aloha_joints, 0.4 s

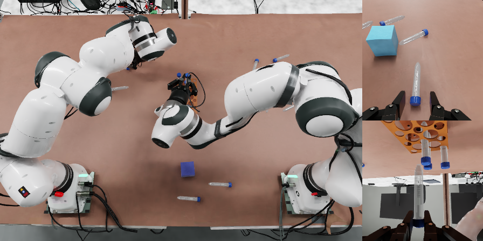R joints 44 39 35 -103 -95 87 -44, 419 1 211, 92 -26 -29, 27 96 -2, 20. L joints -47 51 16 -84 30 110 -132, 608 311 58, 13 70 -70, 98 -17 0, 41. Camera -91 18 1045, 35 1 -94, 0 -100 -1
[-0.827, 0.897, 0.280, -1.461, 0.528, 1.923, -2.311, 0.46, 0.775, 0.688, 0.604, -1.803, -1.650, 1.511, -0.772, 0.23]

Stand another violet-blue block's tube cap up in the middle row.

[-0.823, 0.899, 0.277, -1.475, 0.530, 1.941, -2.316, 0.47, 0.782, 0.714, 0.596, -1.795, -1.656, 1.509, -0.755, 0.00]
